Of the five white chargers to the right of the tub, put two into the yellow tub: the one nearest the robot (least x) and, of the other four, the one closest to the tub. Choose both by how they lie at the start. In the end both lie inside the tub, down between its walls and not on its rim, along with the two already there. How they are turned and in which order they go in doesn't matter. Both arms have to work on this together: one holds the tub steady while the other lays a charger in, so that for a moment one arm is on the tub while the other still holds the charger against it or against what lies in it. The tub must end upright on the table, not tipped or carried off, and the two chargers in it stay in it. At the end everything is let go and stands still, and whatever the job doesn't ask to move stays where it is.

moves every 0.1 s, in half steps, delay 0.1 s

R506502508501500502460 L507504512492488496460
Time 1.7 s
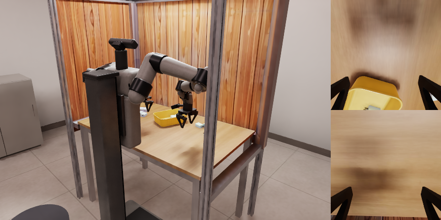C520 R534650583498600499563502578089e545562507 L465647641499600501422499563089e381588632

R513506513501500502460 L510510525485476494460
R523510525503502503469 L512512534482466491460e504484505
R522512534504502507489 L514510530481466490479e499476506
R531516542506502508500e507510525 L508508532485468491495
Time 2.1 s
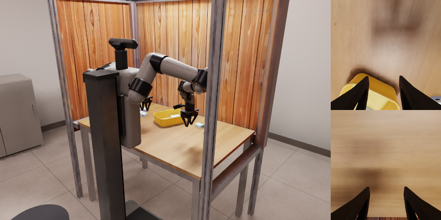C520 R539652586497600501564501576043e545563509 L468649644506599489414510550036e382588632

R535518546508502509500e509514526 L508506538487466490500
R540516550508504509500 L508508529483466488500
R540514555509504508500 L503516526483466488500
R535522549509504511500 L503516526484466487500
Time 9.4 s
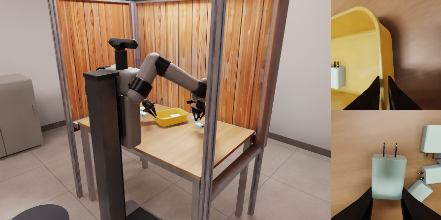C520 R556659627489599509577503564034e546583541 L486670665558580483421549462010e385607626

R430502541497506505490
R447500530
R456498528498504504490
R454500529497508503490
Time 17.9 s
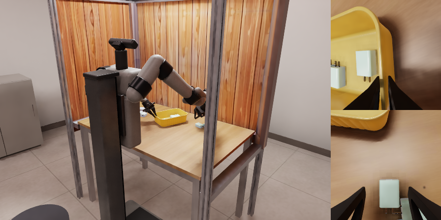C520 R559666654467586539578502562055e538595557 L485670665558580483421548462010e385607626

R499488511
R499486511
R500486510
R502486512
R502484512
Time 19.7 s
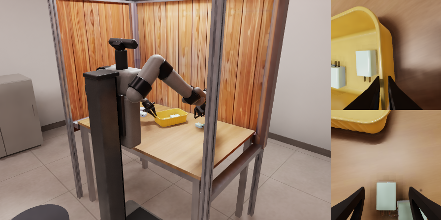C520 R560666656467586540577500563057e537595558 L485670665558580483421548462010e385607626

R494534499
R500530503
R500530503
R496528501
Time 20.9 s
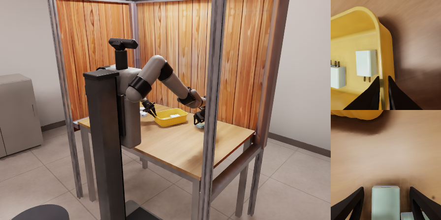C520 R559678656467586540577500563058e532598565 L485670665558580483421548462010e385607626

R500508500500500500460
R500506500500500500460
R497504500500500500467
R499504498500500500467
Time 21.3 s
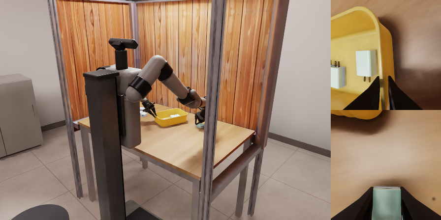C520 R560679657467586540577500563034e532598565 L485670665558580483421548462010e385607626

R500504497500500500467
R499504498
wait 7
R499484498
R500468497
R497436505
R496412511
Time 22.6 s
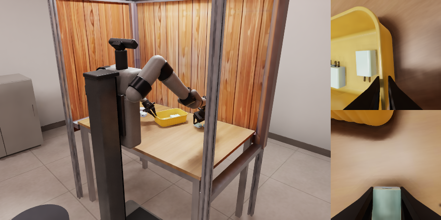C520 R556678656465585539576501565034e533599563 L485670665558580483421548462010e385607626

R466410531502506496490
R440422541500508497490
R429452540500506500490
R434472536502506499490
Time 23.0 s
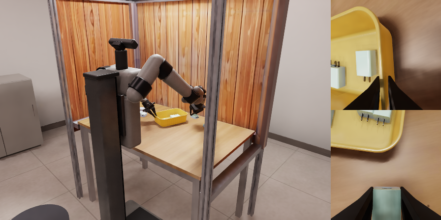C520 R548662661468586541579501561034e537595559 L485670665558580483421548462010e385607626

R434480536502506499490
R428484538501506502490
R426488539501506502490
R426492539500506500490
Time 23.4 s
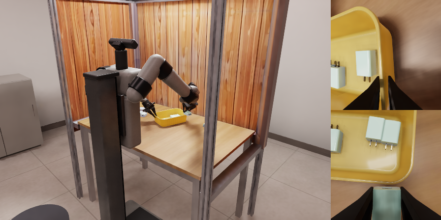C520 R537659668471586543582500557034e533596563 L485670665558580483421548462010e385607626

R425494538500506500490
R424496539501504502490
R427500537501504502490
R433510534498506501490
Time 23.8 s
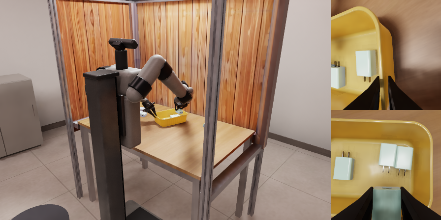C520 R522659675472585544585500553034e527598569 L485670665558580483421548462010e385607626

R434516533499506498490
R433518534
R442534530500504500490
R453542525
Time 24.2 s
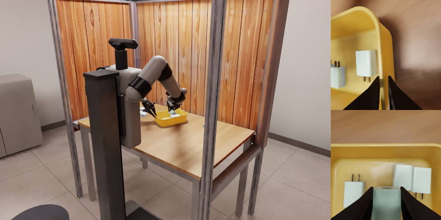C520 R510664682474586545587500550034e519600576 L485670665558580483421548462010e385607626

R464542519
R478522518
R486516514
R495516509
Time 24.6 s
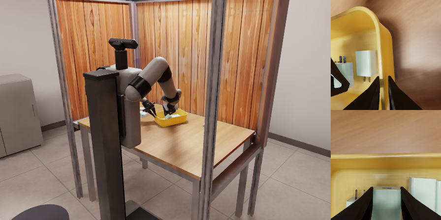C520 R504673684474586544587501549034e512602580 L485670665558580483421548462010e385607626

R498518507
R499516506
R498506507
R498500510
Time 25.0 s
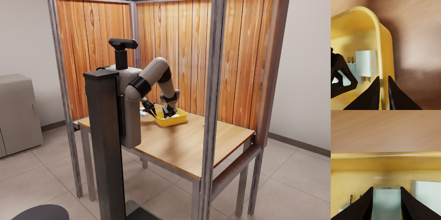C520 R503678684474586544587501549034e509601582 L485670665558580483421548462010e385607626

R501504507
R503506503
R503510500
R503514497
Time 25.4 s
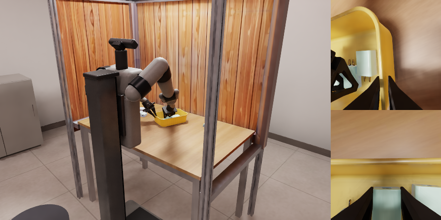C520 R503678686474585545587500549034e508601583 L485670665558580483421548462010e385607626

R502514496
R501512494
R502512493
R504512492
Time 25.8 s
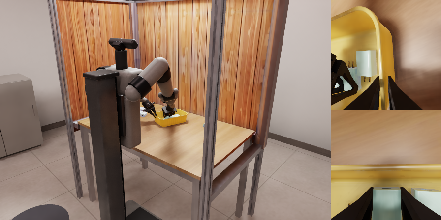C520 R502678687474585546587500550034e507600584 L485670665558580483421548462010e385607626

R502512490
R502512490
R504510492
R504510492
R504510492
R504510492
R504510492
R504510492
R504510492
R504510492
R504510492
R504504492497502500515 L500500500500500500520
R504498492497502500515 L502500499500500500520
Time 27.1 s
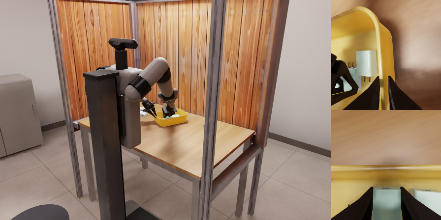C520 R502678687474585546587500550034e507600584 L485670665558580483421548461013e385607626

R504484492497502500513 L494492502500500500513
R505462503 L487480503
R504436507 L477466506
R506416508 L465462511
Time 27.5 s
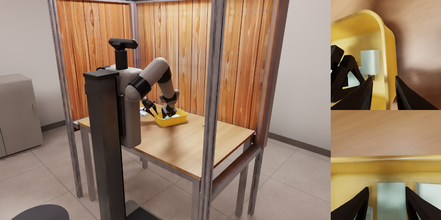C520 R502677684473586544588502548046e510602582 L485666665559579483422549462029e384604627

R508400504 L452462508500500503540
R511400494 L443462506500502503540
R514426476500498497540 L447476502500502503540
R516456466500498497540 L459494497500502503528
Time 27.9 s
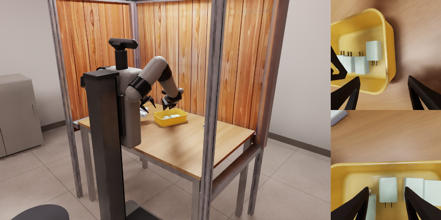C520 R503660684475585546588500548053e516600578 L477657668559579483422550462068e378594628

R518476465499500498529 L471502490498502504516
R514482470499500498510 L478500492498502504505
R508480481 L483496498
R503484485 L486498499
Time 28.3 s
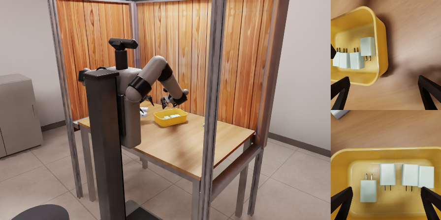C520 R507655677475586545588500548088e522601572 L472656668558580483421549462089e376586629

R503488485 L488502494
R501492486 L489502493
R498492488 L491500495
R500490490 L493500495
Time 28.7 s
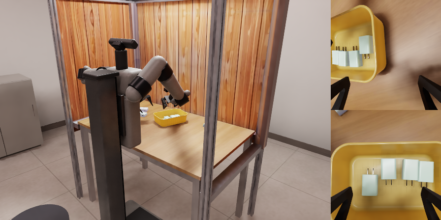C520 R508654674475586545587500548088e525602570 L470656668558580483421548462089e375583629

R500490490 L493500495
R500492490 L493500495
R498492491 L493500495
R497492497 L496502495
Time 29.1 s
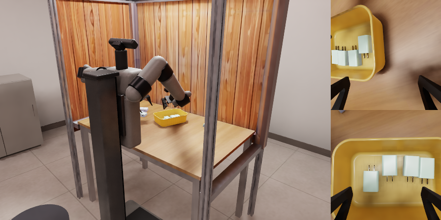C520 R508654672475586545587500549088e526603568 L469655668558580483421548462089e375581629

R497490500 L498502494
R496490501 L498502494
R496490501 L498502494
R496490501
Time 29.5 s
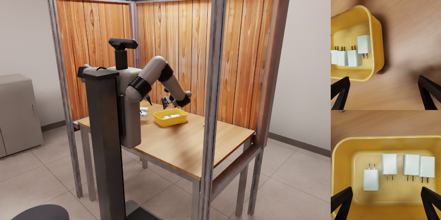C520 R508654672475586545587500549088e526603567 L468655668557580483421548462089e375581629

R496490501
R498494501
R500496503
R500496503
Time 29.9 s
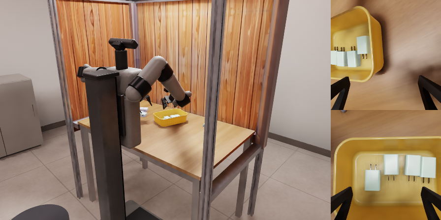C520 R508654672474586545587501549088e526603567 L468656667557580482421548462089e375581629

hold
hold
hold
hold
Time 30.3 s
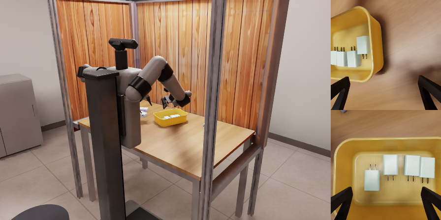C520 R508653672475586545587500549088e526602567 L468656667557580482421548462089e375581629

hold
hold
hold
hold
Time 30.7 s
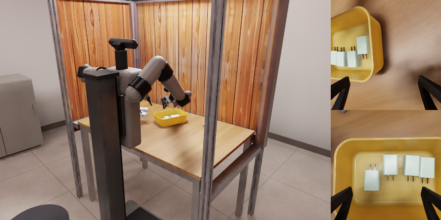C520 R508653672475586545587500549088e526602567 L468656667557580482421548462089e375581629

hold
hold
hold
hold
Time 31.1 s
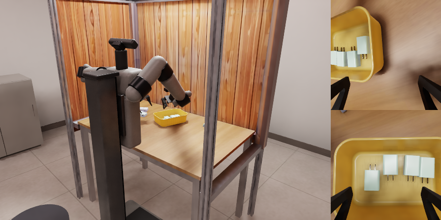C520 R508653672475586545587500549088e526602567 L468656667557580482421548462089e375581629

hold
hold
hold
hold
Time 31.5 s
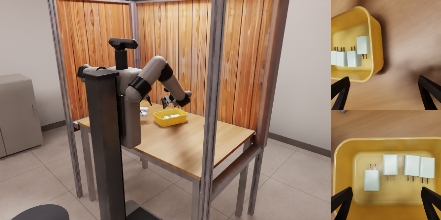C520 R508653672475586545587500549088e526602567 L468656667557580482421548462089e375581629

done
